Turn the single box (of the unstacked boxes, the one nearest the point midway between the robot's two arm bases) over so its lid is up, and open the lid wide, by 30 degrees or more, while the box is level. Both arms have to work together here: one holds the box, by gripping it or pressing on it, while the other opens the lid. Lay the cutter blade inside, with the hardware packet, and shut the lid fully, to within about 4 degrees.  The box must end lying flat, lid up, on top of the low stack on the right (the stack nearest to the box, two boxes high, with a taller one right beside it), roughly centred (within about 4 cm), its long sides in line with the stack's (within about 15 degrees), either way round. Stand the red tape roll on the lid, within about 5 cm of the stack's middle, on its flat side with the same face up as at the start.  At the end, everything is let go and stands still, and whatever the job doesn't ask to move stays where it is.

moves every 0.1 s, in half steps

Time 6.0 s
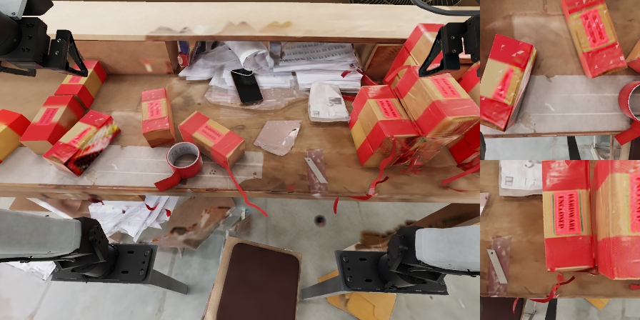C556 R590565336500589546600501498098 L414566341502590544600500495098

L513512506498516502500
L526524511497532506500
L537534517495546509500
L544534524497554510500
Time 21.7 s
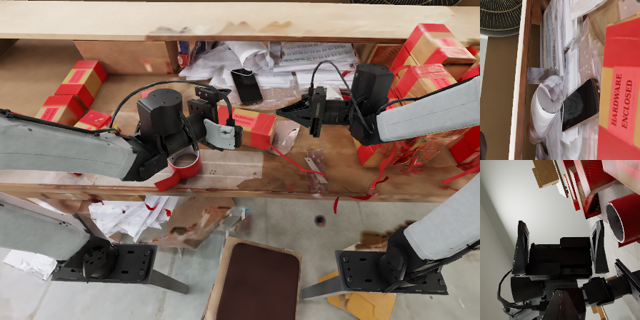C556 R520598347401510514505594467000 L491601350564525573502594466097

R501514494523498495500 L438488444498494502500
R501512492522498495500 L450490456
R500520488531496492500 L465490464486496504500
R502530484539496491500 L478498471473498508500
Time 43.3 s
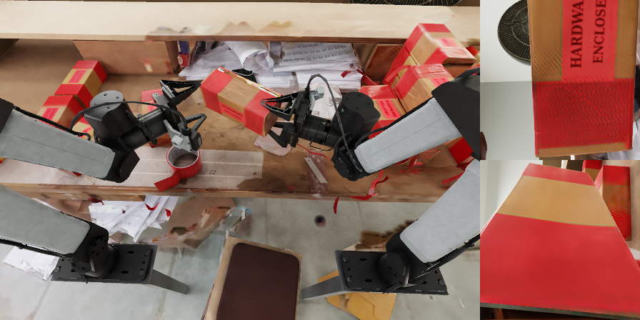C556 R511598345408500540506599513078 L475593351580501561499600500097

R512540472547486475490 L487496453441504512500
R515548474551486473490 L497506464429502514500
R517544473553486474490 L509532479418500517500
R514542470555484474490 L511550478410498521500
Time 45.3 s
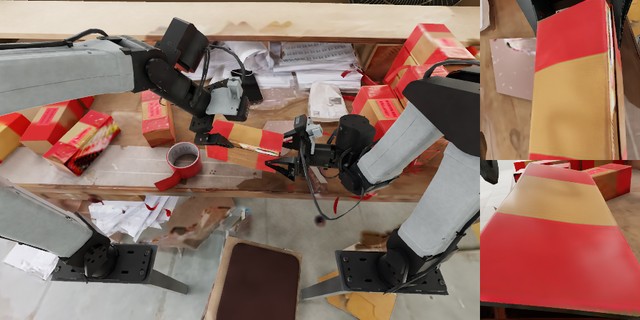C556 R516619333404516523525509596078 L497602338564576510479530407097

R516544468518488481490 L530548470457496510500
R514540470508490487490 L522540469465498507500
R512542472501492490490 L518534467467498507500
R511544474495494495490 L516528470468500504500
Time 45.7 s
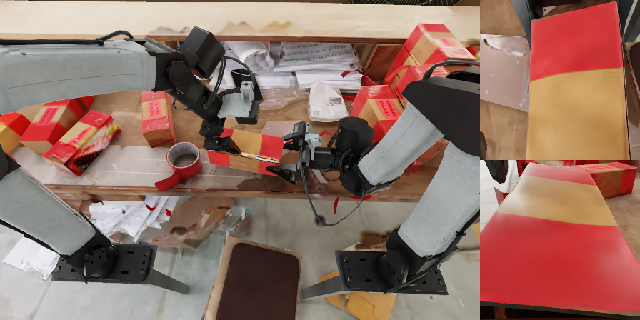C556 R517622332404519522522498597078 L500607337561579503479519404097

R509550477489494495490 L518526471468500504500
R509546479490496497490 L516528470470500504500
R509536481492496499490 L514526468472500504500
R508530483494496499490 L512524470472502504500
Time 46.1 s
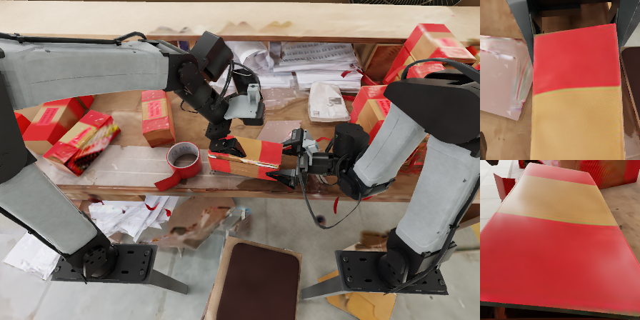C556 R517628331405521521522498598078 L503610336560580497480511403097

R508530483492496499490 L512522472472502504500
R508530483492496499490 L512524472472502504500
R508526483492496499490 L508520469476502503500
R508520483492496499490 L504516469480502503500
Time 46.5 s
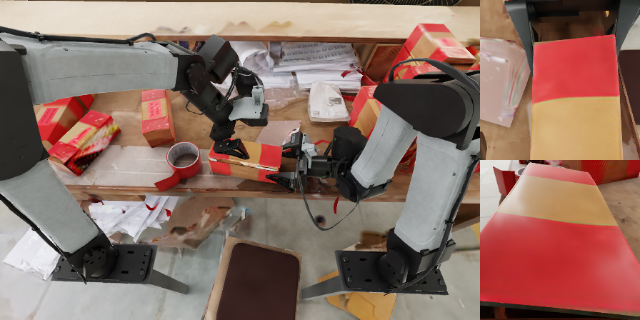C556 R517630331405521521522498598078 L505612335559581493480506402097

R508512485492496501490 L502510473482502502500
R508512483492496501490 L501510476482502502500
R508514483490496499490 L501510476482502502500
R508516483488496500490 L501512476482502502500
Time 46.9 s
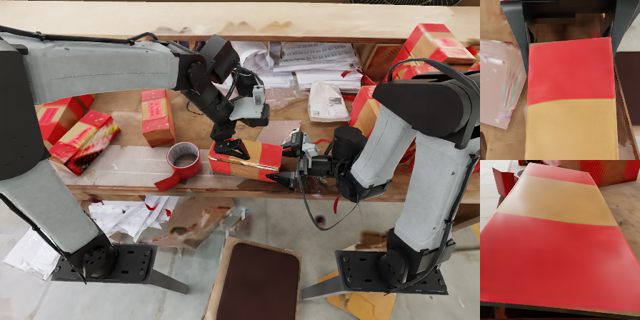C556 R517630331405520522522497598078 L505611335559580492480505402097

R507516481488496500490 L499512478486502502500
R505516481488496500490 L498506484490500501500
R502512486492496499490 L499502492
R501506492494498499490 L499500496
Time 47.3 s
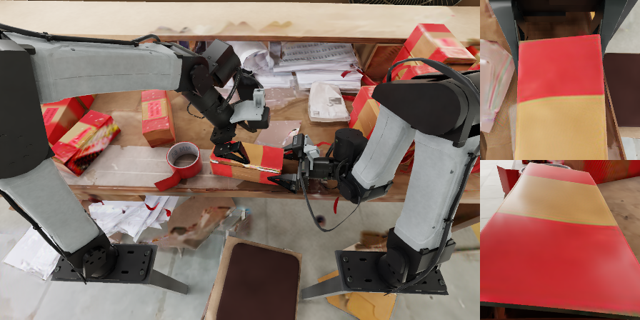C556 R518631329404521520521500598078 L505613332558580487480498402097

R499506494
R499506494
R499506496
R499506496
R499506496
R499506496
R499504496
R502504498 L505530503
R502504498 L509558507
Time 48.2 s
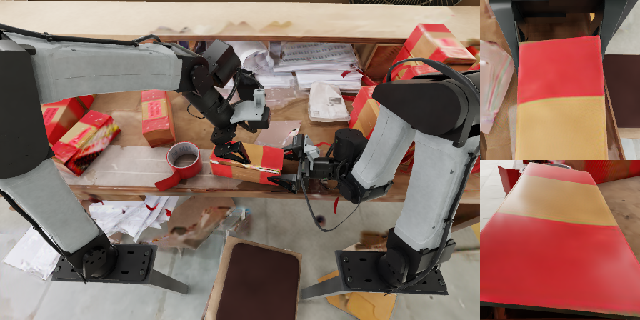C556 R518631329404521520520500598078 L505614332558580487480498402097

R502504498 L509570505
R501504496 L505570503
R502504498 L505540509
R502504498 L506516515506500497500
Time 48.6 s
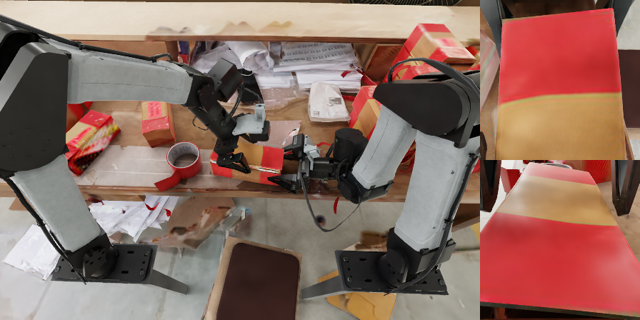C556 R518631329404521520520501598078 L506623332557580485480497402097

R500504498 L507504519
R500504498 L505502522
R500504498 L504500528
R502504500 L506496531
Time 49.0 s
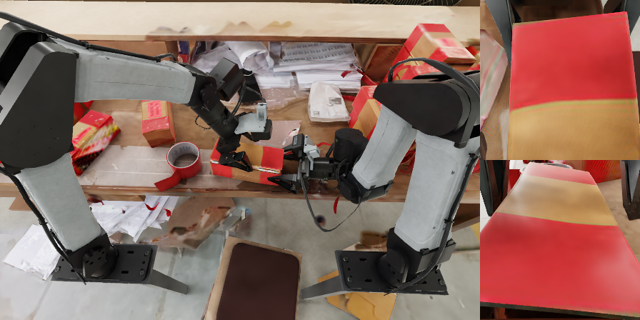C556 R518631329404521520520501598078 L507623333558580486480497402097

L503496524
L496498517
L496492517
L496486517
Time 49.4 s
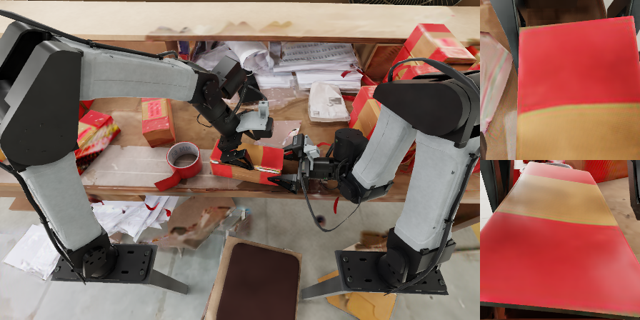C556 R518631329404521520520501598078 L508623334557580485479497402097

L496474517
L497464519
L497452525
L500444528
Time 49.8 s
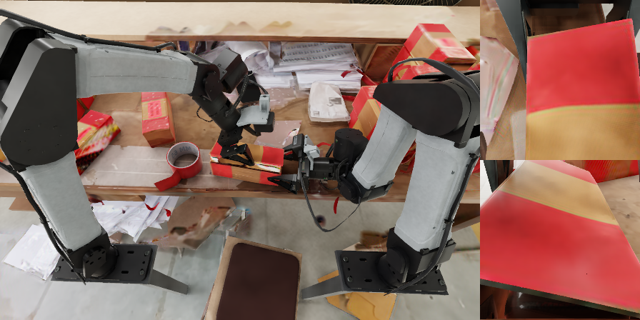C556 R518631329404521520520501598078 L508618335557581485479496402097

L501440538
L500442546
L501452554
L500464557
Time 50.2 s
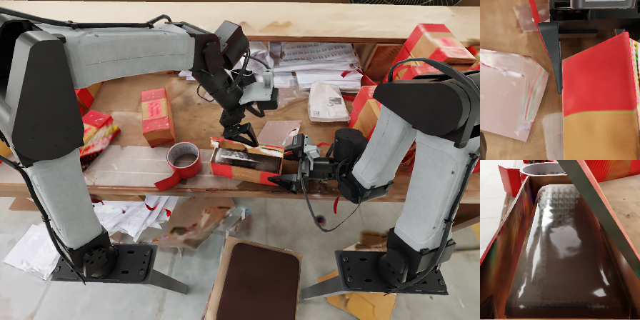C556 R518631329404521520520501598078 L510608343559580487480500402097

L500478561
L501486563
L499500565
L499508563
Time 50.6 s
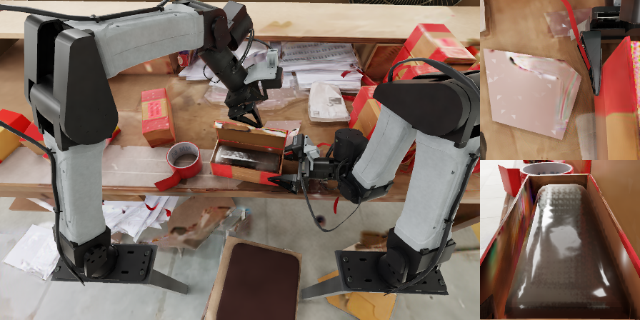C556 R518631329404521520520501598078 L513604354559580488480500402097

L497518555496502503500
L497522549
L495510539
L495496537
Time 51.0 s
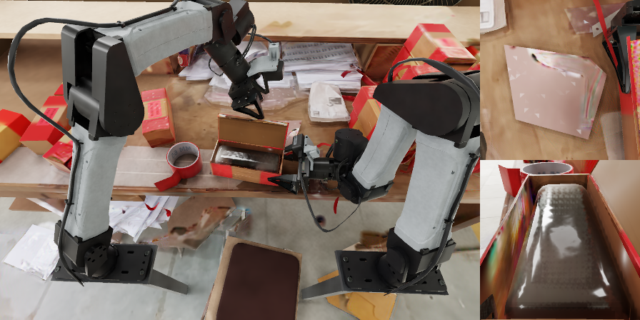C556 R518631329404521520520501598078 L515606362559580488480500402097

L497474539500498500500
L496460541503496495500
L491474525
L487492510
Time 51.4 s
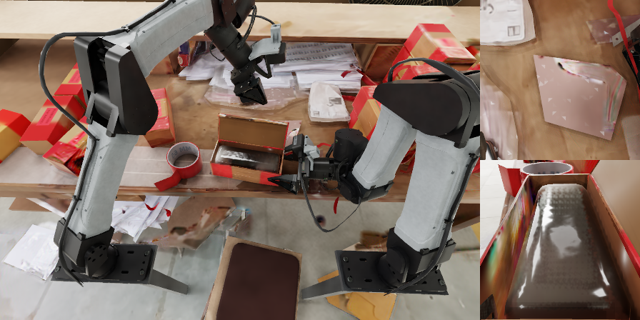C556 R518631329404521520520501598078 L516599368562578492482505402097

L486510500492498503500
L490514499494500503500
L492512503
L493510505
